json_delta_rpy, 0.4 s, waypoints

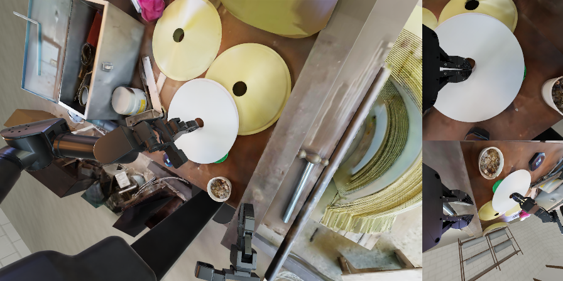R 181 -157 168, 74 49 -47, 61 -19 77, 27. L 264 182 35, 17 -8 -98, -90 40 -19, 0. Camera 468 -117 707, -30 28 -91, 48 -79 -40

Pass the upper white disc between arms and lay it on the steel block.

{"right": {"position": {"x": 43.2, "y": -58.9, "z": -10.3}, "rotation": {"roll": -7.4, "pitch": -25.6, "yaw": 11.5}}, "left": {"position": {"x": -4.4, "y": 3.9, "z": -0.2}}}
